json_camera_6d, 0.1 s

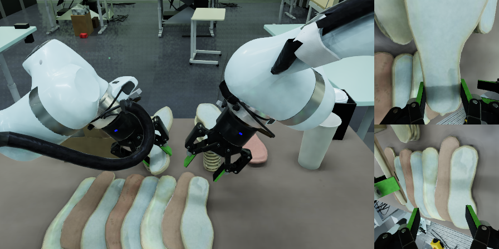R 32 106 629, -52 73 44, 86 47 22, 76. L -70 79 668, 55 61 56, 83 -50 -27, 56. Camera 562, 0 -83 -56
{"right": {"position": [0.032, 0.106, 0.629], "rotation": [0.050, -0.491, 0.869, 0.855, 0.471, 0.217], "gripper": 0.076}, "left": {"position": [-0.070, 0.079, 0.668], "rotation": [-0.116, -0.613, 0.782, 0.826, -0.497, -0.266], "gripper": 0.056}}

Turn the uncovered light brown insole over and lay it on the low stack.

{"right": {"position": [0.043, 0.114, 0.642], "rotation": [0.134, -0.508, 0.851, 0.939, 0.340, 0.055], "gripper": 0.076}, "left": {"position": [-0.074, 0.072, 0.687], "rotation": [-0.175, -0.583, 0.794, 0.921, -0.382, -0.078], "gripper": 0.016}}
